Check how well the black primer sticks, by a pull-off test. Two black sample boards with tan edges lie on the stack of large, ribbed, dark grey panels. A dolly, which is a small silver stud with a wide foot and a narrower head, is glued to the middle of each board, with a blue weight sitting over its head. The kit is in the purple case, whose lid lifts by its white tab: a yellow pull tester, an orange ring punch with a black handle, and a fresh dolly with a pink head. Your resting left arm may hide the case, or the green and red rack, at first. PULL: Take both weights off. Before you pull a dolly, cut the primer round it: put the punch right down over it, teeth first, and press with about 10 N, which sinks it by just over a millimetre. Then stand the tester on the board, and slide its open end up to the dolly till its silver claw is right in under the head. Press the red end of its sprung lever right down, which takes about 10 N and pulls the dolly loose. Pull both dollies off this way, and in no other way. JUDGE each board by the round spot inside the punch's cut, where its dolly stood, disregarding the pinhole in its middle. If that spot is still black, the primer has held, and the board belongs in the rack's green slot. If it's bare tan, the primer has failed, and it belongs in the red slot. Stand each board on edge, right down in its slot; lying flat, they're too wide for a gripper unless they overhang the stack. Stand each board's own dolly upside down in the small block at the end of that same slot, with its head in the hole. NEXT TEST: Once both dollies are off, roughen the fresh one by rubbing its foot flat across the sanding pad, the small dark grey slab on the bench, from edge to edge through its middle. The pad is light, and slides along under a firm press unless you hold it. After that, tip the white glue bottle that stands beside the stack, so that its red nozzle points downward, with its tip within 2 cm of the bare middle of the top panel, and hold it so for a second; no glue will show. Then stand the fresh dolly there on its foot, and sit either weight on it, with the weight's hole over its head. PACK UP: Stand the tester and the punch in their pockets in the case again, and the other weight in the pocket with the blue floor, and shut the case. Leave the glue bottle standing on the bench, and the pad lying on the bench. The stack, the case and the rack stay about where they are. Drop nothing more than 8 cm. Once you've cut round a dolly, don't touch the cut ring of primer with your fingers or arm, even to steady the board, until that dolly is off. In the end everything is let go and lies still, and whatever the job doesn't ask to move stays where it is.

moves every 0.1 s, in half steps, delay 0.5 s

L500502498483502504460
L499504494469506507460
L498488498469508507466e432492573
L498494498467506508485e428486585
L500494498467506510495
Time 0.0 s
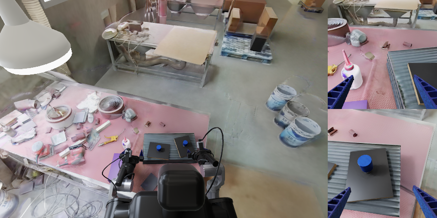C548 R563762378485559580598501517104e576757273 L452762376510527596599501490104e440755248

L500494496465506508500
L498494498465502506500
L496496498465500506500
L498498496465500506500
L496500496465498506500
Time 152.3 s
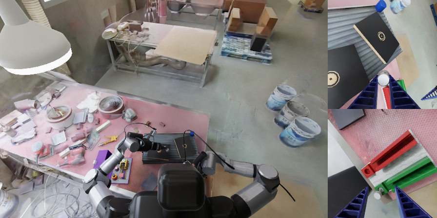C548 R544773318460591489575540553045e625690302 L510757375580556524560433456020e417725308

R503482547506506519500 L514492502490498479490
R496470556507504529500e506526487 L522484498489500473490
R501480548504506521500e505526490 L516494500490498481490
R501480544504506523500 L516492500490498479490
R498470554507504531500 L522484498489498471490
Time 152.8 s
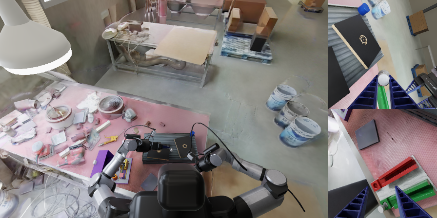C548 R543766332440580496566553553045e629688296 L515754375590539520544418464020e422732306

R503482545504506521500 L514494500490498479490
R501482544504506521500 L514492502490498479490
R496472554507504529500 L522486500487500472490
R501482544504506521500 L516494498490500481490
R502482540504504521500 L512494499492498481490
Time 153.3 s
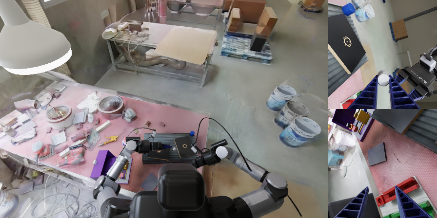C548 R542758344422562502552565556045e629693294 L521750374597519518523407472020e427738304

R499476544505502525500 L516488500490498477490
R501480546504506521500 L518494498490500479490
R501492526503504510500 L508496501495500487490
R502494518503502510500
R500490522503502512500
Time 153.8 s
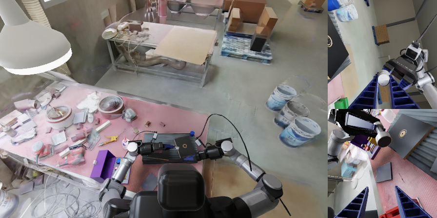C548 R541752356411544506539571558045e628701296 L525747373598501517504402479020e434743302

R502492522501502510500
R500492518501502508500
R500492516501502508500e490522503
R499494512501502506500e490520503
R501498512501502506500
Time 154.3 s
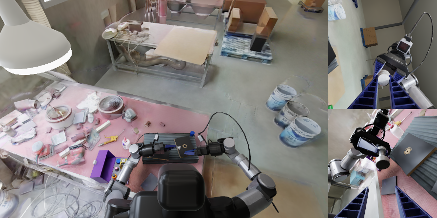C548 R541748363406531510531574559045e624708298 L527746373598492517495401484020e439745302

R501498512501500506500
R501496512501502506500
R501496510
hold
hold
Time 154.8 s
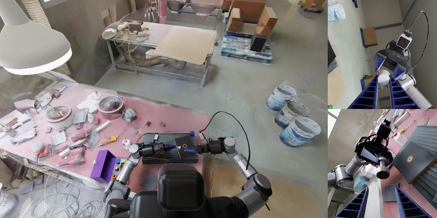C548 R540745367404525511526576560045e622712300 L527746373598492517494401484020e439745302

hold
hold
hold
hold
R494502499
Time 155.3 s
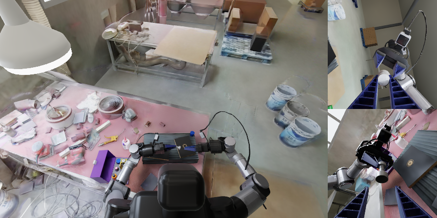C548 R540744369403522512525576560045e621713301 L527746373598492517494401484020e439745302

R490504501
R488504501
R486504500
R486502502
R486502502
R488502503
R486504500
R486504500
R486504500
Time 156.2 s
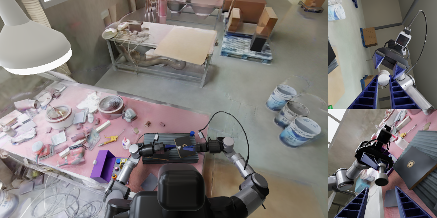C548 R538745369403522512524576560045e620714301 L527746373598492517494401484020e439745302

R488504501
R488504501
R486502500
R486502500
R486504500
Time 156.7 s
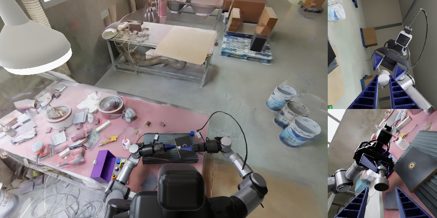C548 R534746370403522512525576560045e619715302 L527746373598492517494401484020e439745302

R492502501
hold
hold
hold
hold
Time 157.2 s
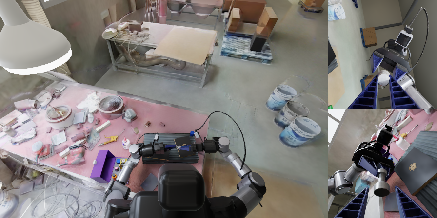C548 R531746370403522512525576560045e618715303 L527746373598492517494401484020e439745302

R500502498500500500466
R500502498500500500466
R500502500500500500480
R500500500500500500487
R500500500500500500487
R500502500500500500487
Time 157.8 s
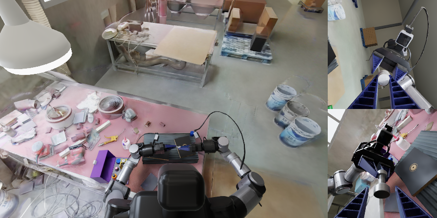C548 R531746370403522512524576560032e618716303 L527746373598492517494401484020e439745302

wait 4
L500500500500500500524
L500500500500500500524
L500500500500500500516
hold
hold
hold
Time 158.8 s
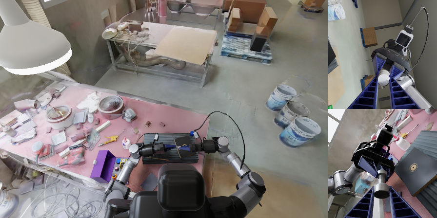C548 R531746370403522512525576560026e618716303 L527746373598492517494401484026e439745302

hold
L471502509498496504500
L442504516493494505500
L429506520493494505500
L459504510
R517498492 L458514501489488509500
R536498486 L445522492480480516500
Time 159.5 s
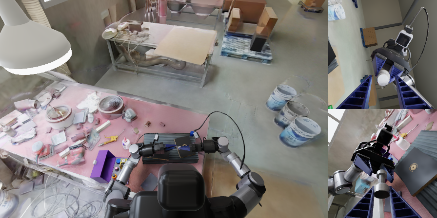C548 R531747370403522512525576560026e618716303 L526746373598493518495401485042e437745301

R547506471497498494490 L437526485480478520500
R549514457495498487490 L444524482480478518500
R529508471497500492490 L469514487489488511500
R504518464496498483490 L469514485487488511500
R490530449493496471490 L451520487480480516500
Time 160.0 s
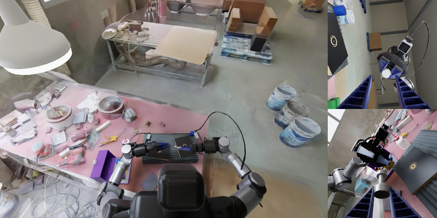C548 R534747369403522512525576561026e620714302 L510749376596503529504400496042e427743296

R490522459494496479490 L467514488489488511500
R490522459494494479490 L469514487489488511500e470480477
R490532449491494469490e511470495 L449522486480480518500
R490518463496496481490e506484497 L467512488489488511500
R488516462498496482490 L471512487489490511500
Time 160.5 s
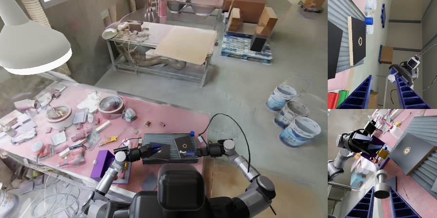C548 R540752359408538509536573557026e625708296 L498754374587522543517403515042e413739285

R492532449493496469490 L451524487478480516500
R488518460496494481490 L467512490489488511500
R490518463496494481490 L471514487489490511500
R491532451491496469490 L449522486478480516500
R490518463496496481490 L467512488489488513500
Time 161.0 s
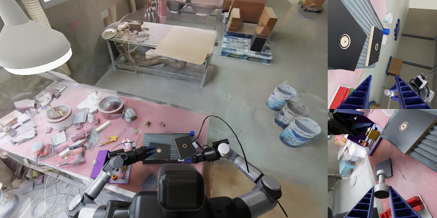C548 R539759349418557504550568554026e628701295 L488758371578537550524408531042e402730279

R490518461496494481490 L471514487489490511500e489482491
R492534449491496469490 L451524485478480516500e487476491
R488518460496494481490 L465512490487488513500
R490518461496494481490 L469510491489488511500
R492532449491496469490 L449522486480480516500
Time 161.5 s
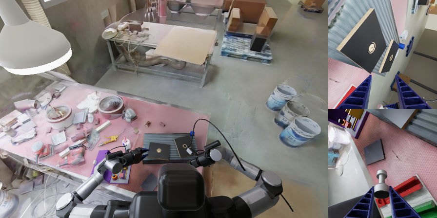C548 R536765338431573498561559553026e627696298 L478762369565553554529417547042e395718277

R488518460494494483490e479520528 L467512490489488511500
R492518463496494481490e475522527 L467512492489488511500
R493532451493496469490 L449522486478480516500
R488518460496494481490 L467510492487488513500
R492520463496494481490 L466508494489488513500
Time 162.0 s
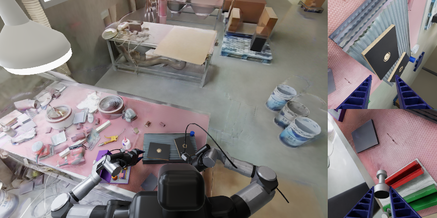C548 R534773326452587491573546551026e623696305 L466768366548570553530430565042e392713276

R494532449491496469490 L449520486480480516500
R492520463494494481490 L467512492489488511500
R494520467496494481490 L464512494489488511500
R493532451493496469490 L447520488480480516500
R494520463494496479490 L464512496487488513500
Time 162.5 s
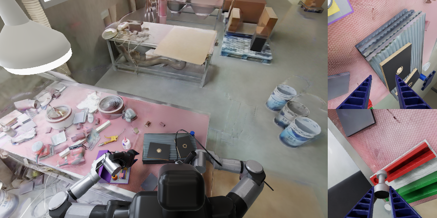C548 R533779317470594486579533551026e613702315 L456771364533581548527443578042e392710278

R497522470494496479490 L464512494487488513500
R493532453493496469490 L447520488480478516500
R494522465496496481490e440528514 L464512494487486511500e506510515
R496522467496496479490e439524509 L466512494487488511500e508512517
R493530451491496469490 L449518488480480516500
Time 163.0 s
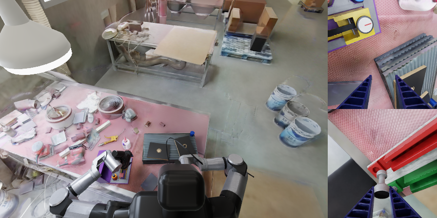C548 R530785305491597479582519553026e596709324 L446775361517590540522457588042e392708281

R494520465494496479490 L464512494489486511500
R503506494499500494490 L464512496489486511500
R504500502e497480508 L447520488480478516500
Re495478510 L464512494487486511500
R504500504 L470510495489488511500
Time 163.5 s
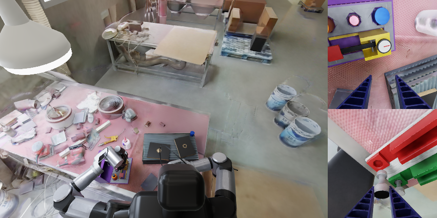C548 R528792293515595473583503556026e581714328 L434780358499597525511475596042e394709286

L463514492485486512500
L464514494487486511500
L478506496493492507500
L482504496493494505500
Re495488506 L480506496491492505500
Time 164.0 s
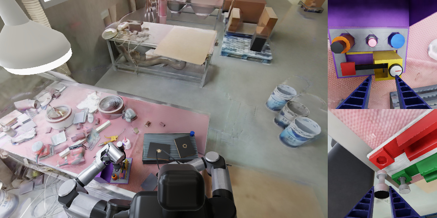C548 R528793293517594472583501556026e575714330 L425784356486598512500487599042e397711292

Re493486505 L480508496493492505500e504486517
L484506496495494506500e502482514
L482502498495494506500
L486502498495494506500
L488504499496494504500
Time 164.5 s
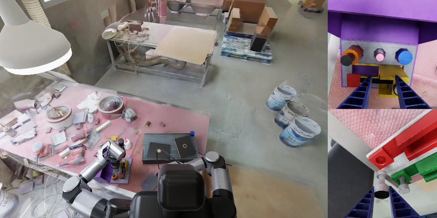C548 R528793293517594472583501556026e575714330 L418786354479598502492496600042e399711296

L488504497496496504500
L490502497496496504500e501484510
Le499482508
L494498503
hold
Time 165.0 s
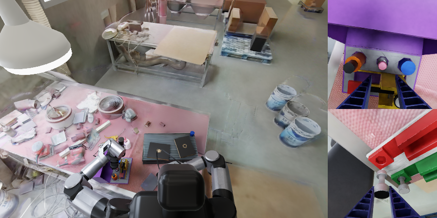C548 R529793293518594472583501556026e574712330 L415787354475597497487500599042e400710298

hold
hold
R498506500
R498510502502500500490
R498512502
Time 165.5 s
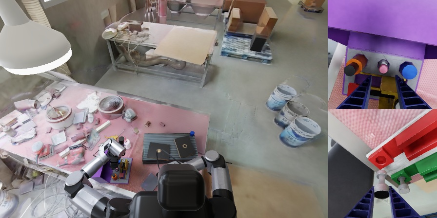C548 R529793293518594472583501556026e574712330 L414788353474596494485502599042e400708300

R498512498
R498512498502500500490
R498512500
R498512500
R496514500
R496512500502500502490
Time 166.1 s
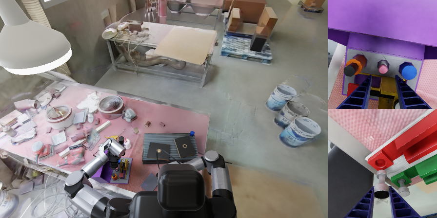C548 R528795294518595473583500555026e574713330 L414788353474596494485502599042e400708300

R498512498
R500512498
R500510498
R498508498
R498510498
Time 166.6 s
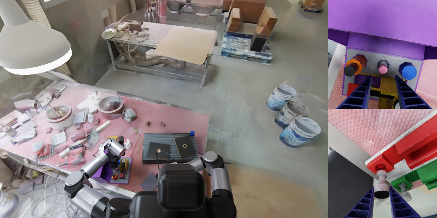C548 R528798294517595475583500555026e573714330 L414788353474596494485502599042e400708300

R498512498
R500514498
R500510498
R500510498
R500512498
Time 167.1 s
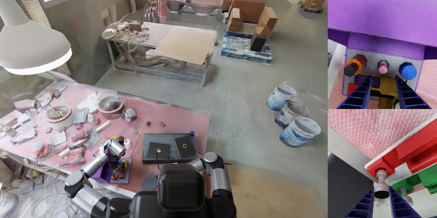C548 R528800294517595475584500555026e573715329 L414788353474596494485502599042e400708300

R500512498
R500500500
hold
R500500500
hold
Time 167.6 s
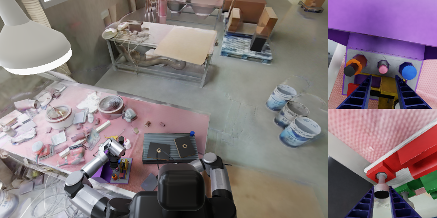C548 R528802294517595475584500555026e573716329 L414788353474596494485502599042e400708300

L502506500500500500490
L502512500500500500490
L504512498500502500494
L502512496
L502516496
L504514498
L502514498e502494504
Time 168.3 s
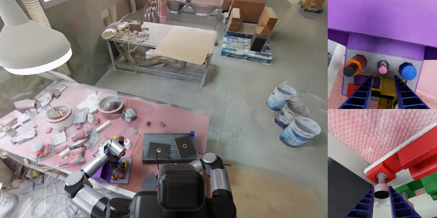C548 R528802294517595475583500555026e573717329 L414789354474596495485502599033e400708300

L502516498e500492504
L498510500
L500510500
L502512500
L502512498
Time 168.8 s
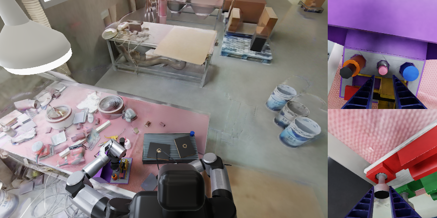C548 R528802294517595475583500555026e573717329 L415792353474597495486502599032e401709300

L500514498
L500516498
L500514496
L500514496
L500516498
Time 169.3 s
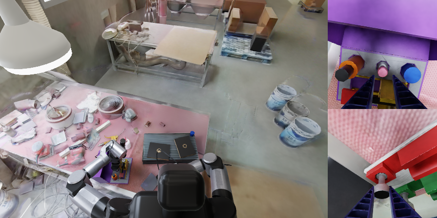C548 R528802294517595475583500555026e573717329 L414794354474596495485501599032e401709301

L500514498
L500514496
L500516496
L500514496
L500514498
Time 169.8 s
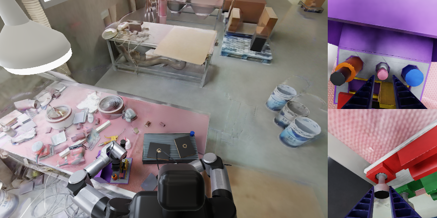C548 R528802294517595475583500555026e573717329 L414798354474596495485501599032e402711301

L500516498
L500514496
L500508496
L502504498
hold
